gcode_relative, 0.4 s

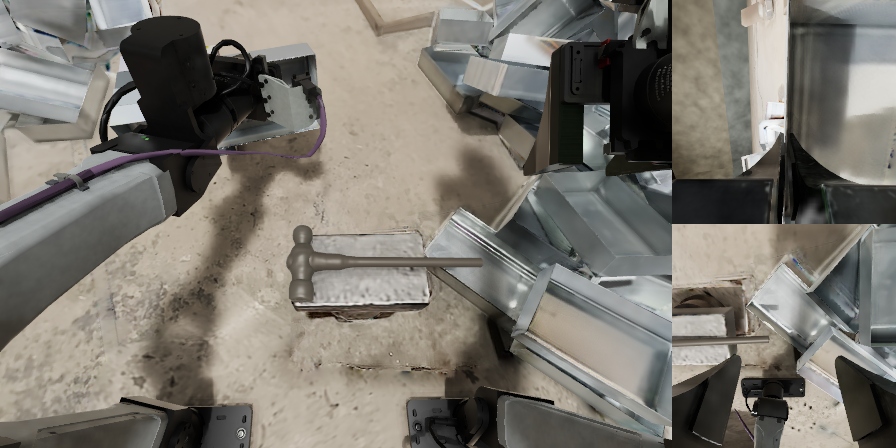R 273 -266 302, 45 -1 -89, -2 -100 0, 87. L 498 117 258, 91 -35 -21, -24 -4 -97, 3. Camera 78 1 559, 44 -3 -90, -2 -100 2

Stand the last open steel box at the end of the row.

T2 G91 G1 X-22.1 Y39.1 Z-3.9 A0.3 B-4.1 C-2.6 S0.0
